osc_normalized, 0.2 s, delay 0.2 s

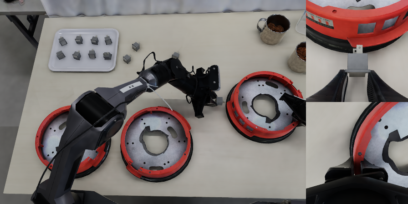R 281 -376 57, -3 0 -100, 63 77 -2, 9. L 341 -121 59, -4 -65 -76, -100 4 3, 24. Camera 0 1 853, 38 8 -92, 6 -100 -7

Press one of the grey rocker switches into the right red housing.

[0.000, 0.000, 0.000, 0.000, 0.000, 0.000, 0.95, 0.000, 0.000, 0.000, 0.000, 0.000, 0.000, 0.67]
